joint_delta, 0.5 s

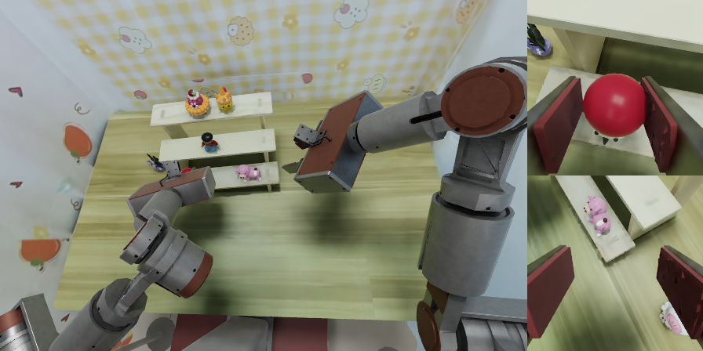R joints 125 -88 -93 -100 40 113 -43, 444 -143 195, 21 54 -81, 93 -37 0, 52. L joints 72 107 132 86 -143 90 -58, 434 125 94, 63 24 -74, 35 -94 0, 35. Camera 217 -140 627, 39 12 -91, 10 -99 -10

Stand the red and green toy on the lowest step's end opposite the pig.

L481483527497475519471487
